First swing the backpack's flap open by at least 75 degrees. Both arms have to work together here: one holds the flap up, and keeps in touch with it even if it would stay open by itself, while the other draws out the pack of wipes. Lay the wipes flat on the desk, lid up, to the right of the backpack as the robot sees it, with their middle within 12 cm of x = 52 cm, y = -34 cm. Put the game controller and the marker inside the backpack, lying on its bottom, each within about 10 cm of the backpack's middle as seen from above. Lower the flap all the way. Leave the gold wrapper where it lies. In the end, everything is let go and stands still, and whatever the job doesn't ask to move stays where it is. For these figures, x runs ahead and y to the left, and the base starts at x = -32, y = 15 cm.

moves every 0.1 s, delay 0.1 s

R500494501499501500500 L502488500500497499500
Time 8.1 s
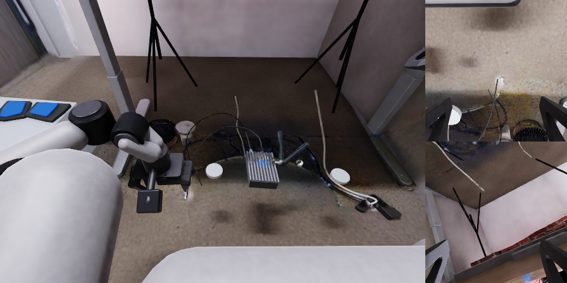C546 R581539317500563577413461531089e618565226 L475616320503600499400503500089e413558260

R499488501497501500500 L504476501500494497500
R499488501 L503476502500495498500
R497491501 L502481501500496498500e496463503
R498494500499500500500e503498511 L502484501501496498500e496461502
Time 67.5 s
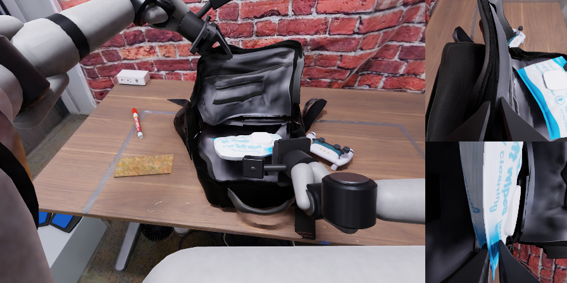C546 R536594337489550586496413549008e609543270 L508558382581559498495503400010e437527297

R498474506507499500494
R494485503505498501494
R494486503504498501494
R494485504505498501494
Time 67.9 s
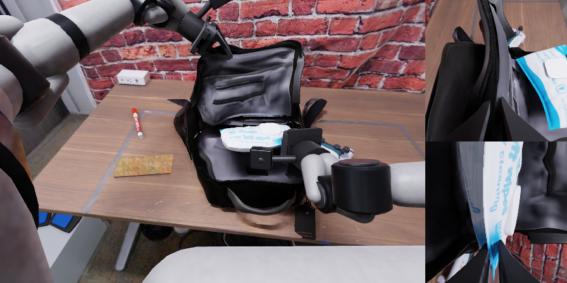C546 R538589337491548587495412547008e609533270 L508558382581559498495503400010e437527297

R494485504505498501494
R495488503504499501494
R497491502
R499494501
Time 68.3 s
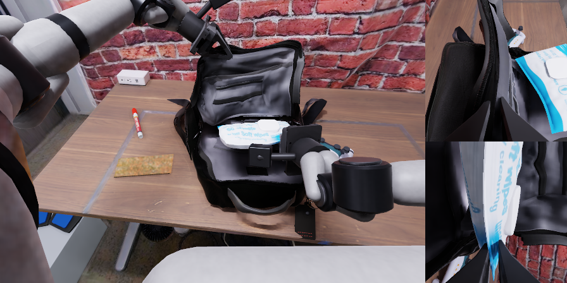C546 R537586338490544589495410544008e609533270 L508558382581559498495503400010e437527297

R499497500
R500498500
hold
hold
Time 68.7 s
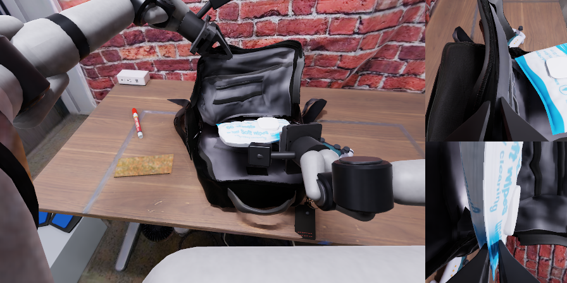C546 R537585338490544589495410543008e609531268 L508558382581559498495503400010e437527297

R515498499
R530498497
R534498498
R535498499
R535499498
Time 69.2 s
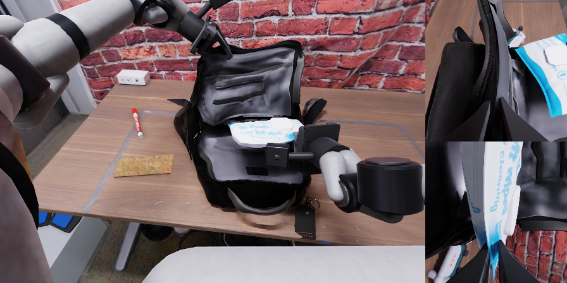C546 R546585337488543589495410543008e612524259 L508558382581559498495503400010e437527297

R542499497
R531500499
R530500498
R531501496
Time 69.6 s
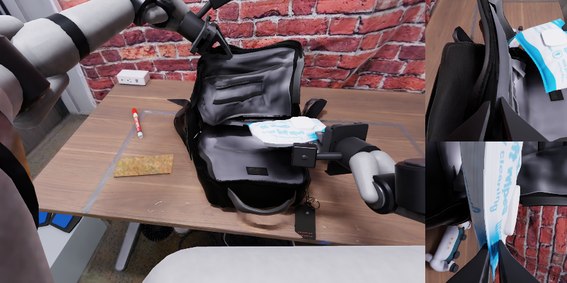C546 R557584336487543590495410542008e612515248 L508558382581559498495503400010e437527297

R543501496
R533502497498502499494
R529502497498503499494
R531501497498503500494
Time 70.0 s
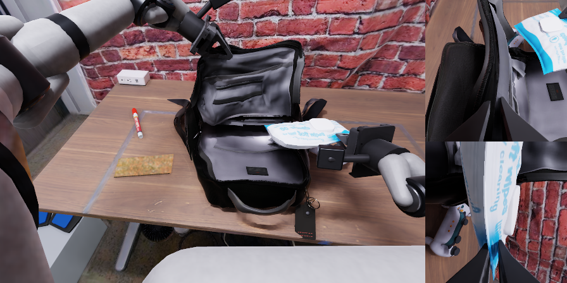C546 R569584335489543590495410543008e611511240 L508558382581558498495503400010e437527297

R540503496497504500494
R532503497498504499494
R528503497497504500494
R531503496497504501494
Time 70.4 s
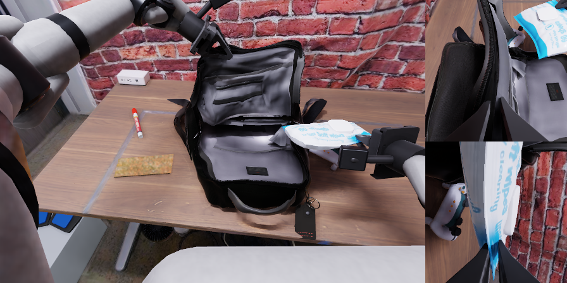C546 R580585334491545589496411545007e610507235 L508558382581558498495503400010e437527297

R541503495497505500494
R532503496497505499494
R528502496497504500494
R532503496497504501494
